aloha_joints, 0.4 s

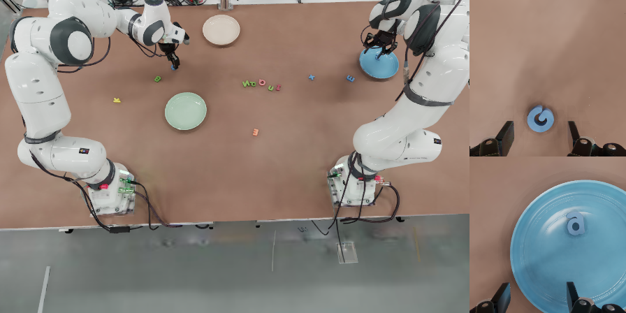R joints -11 25 -8 -116 6 140 5, 568 -708 82, -1 1 -100, -45 -89 0, 59. L joints -8 36 -17 -106 16 139 22, 580 279 39, 0 0 -100, -83 -55 0, 55. Camera -279 -1 1122, 31 -1 -95, -3 -100 0
[-0.138, 0.628, -0.304, -1.851, 0.287, 2.427, 0.385, 0.66, -0.186, 0.429, -0.140, -2.028, 0.102, 2.446, 0.090, 0.71]

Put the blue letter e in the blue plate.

[-0.146, 0.679, -0.295, -1.821, 0.301, 2.445, 0.376, 0.66, -0.186, 0.429, -0.140, -2.028, 0.102, 2.446, 0.090, 0.71]
